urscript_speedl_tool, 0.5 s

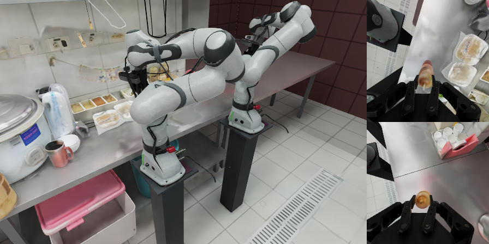R 480 566 1650, -32 94 -11, -31 0 95, 44. L -221 554 1079, 2 100 6, -86 -1 51, 41. Camera 1264, 0 55 83, 100 0 0

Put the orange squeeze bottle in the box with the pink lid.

speedl(in_tool([0.000, 0.000, 0.000, 0.00, 0.00, 0.00]), a=5) # right
rq_move(242) # right
speedl(in_tool([0.393, 0.131, -0.038, -0.09, 0.01, -0.70]), a=5) # left
rq_move(253) # left
